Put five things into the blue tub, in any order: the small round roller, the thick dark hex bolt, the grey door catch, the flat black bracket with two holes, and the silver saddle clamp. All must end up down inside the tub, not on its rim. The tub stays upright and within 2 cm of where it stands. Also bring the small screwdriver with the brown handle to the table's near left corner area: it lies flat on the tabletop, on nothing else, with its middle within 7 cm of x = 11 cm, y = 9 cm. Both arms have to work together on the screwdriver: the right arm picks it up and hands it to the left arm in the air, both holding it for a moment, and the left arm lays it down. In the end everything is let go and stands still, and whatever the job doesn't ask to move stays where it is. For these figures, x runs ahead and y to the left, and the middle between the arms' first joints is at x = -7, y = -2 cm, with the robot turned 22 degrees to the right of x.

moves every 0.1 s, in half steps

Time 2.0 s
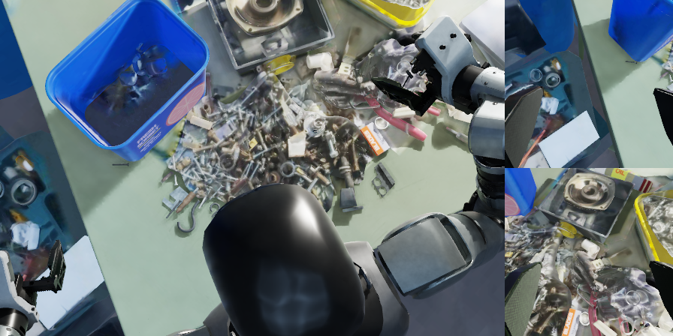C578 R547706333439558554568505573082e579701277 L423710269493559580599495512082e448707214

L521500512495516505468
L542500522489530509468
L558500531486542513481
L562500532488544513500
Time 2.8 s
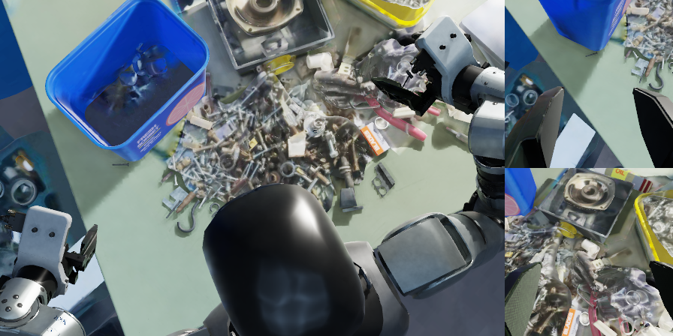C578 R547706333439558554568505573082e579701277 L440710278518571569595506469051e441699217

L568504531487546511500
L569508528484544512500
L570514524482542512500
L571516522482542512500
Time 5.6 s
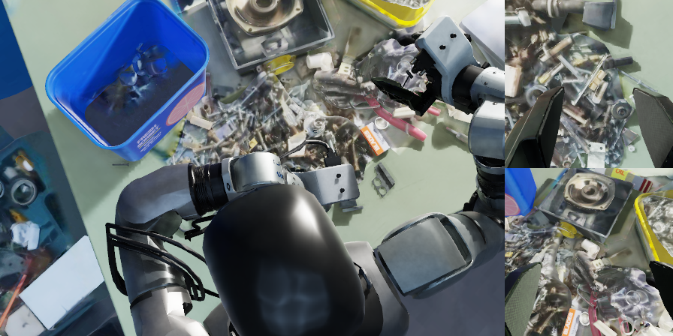C578 R547706333439558554568505573082e579701277 L520739288534594507519501402051e467689279

L542520507502504501500
L541516503
L543514504502506501500
L531510507
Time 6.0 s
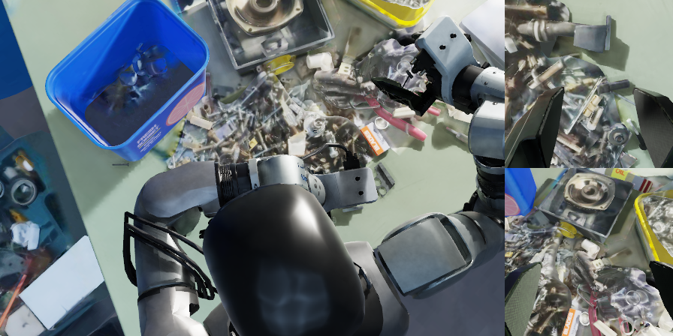C578 R547706333439558554568505573082e579701277 L527743287533594505517500401051e473689280

L525508507
L521504508
L521502506502502499500
L519500505
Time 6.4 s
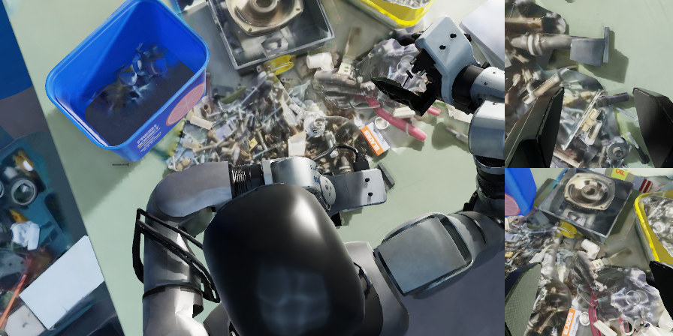C578 R547706333439558554568505573082e579701277 L530745287532594505516500401051e477690280

L517500505
L517498505
L517498505502504499500
L513498504
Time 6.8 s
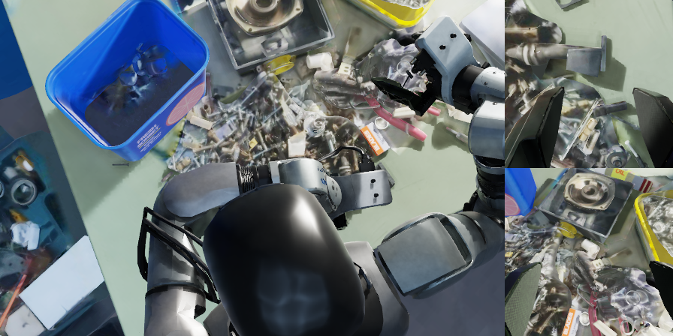C578 R547706333439558554568505573082e579701277 L531746287532594505516500401051e479690280

L509496507
L509494507
L507492504
L507492504
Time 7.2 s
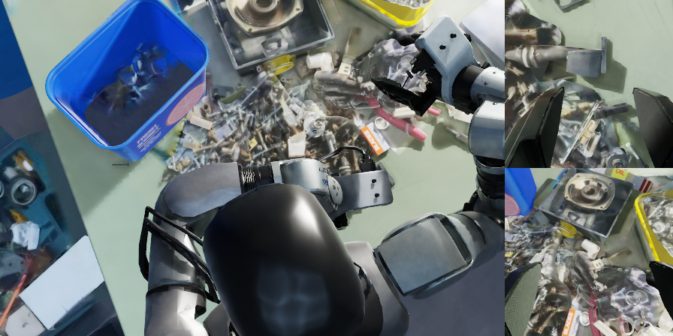C578 R547706333439558554568505573082e579701277 L532746287532595505515500401051e479690280

L507492504
L505492504
L506494502
L504496501
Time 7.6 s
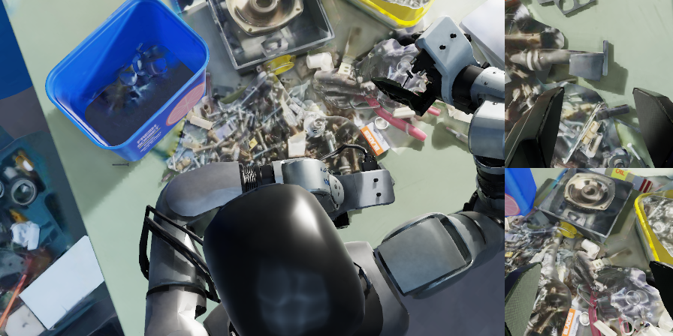C578 R547706333439558554568505573082e579701277 L532745288533594505514501401051e480689280

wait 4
L499504502
L501510504
L502512509
L500512506
